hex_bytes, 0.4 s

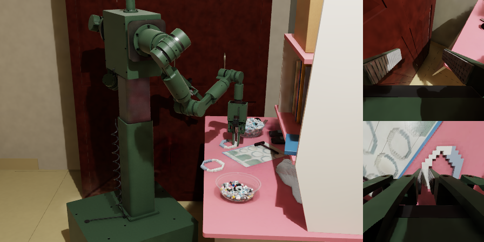R 277 852 2015, 0 100 0, -95 -1 30, 13. L 98 766 2541, 61 70 37, 49 4 -87, 85. Base. Head -49 46. Camera 869, 0 34 94, 100 0 0

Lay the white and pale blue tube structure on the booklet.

8128066F77FA80E802EB3800800800800800800000800800800800800
